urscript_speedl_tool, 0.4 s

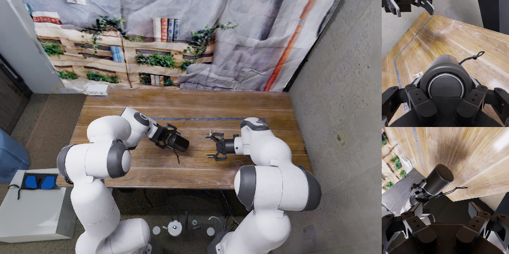R 100 1040 550, -89 42 16, 16 64 -75, 85. L -73 1101 621, 77 63 -13, -54 52 -66, 77. Camera 1239, 1 84 55, 100 -1 0

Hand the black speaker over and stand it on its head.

speedl(in_tool([0.042, -0.014, 0.067, 0.20, -0.43, -0.22]), a=5) # right
rq_move(0) # right
speedl(in_tool([0.035, 0.001, 0.004, 0.43, 0.35, -0.16]), a=5) # left
rq_move(144) # left
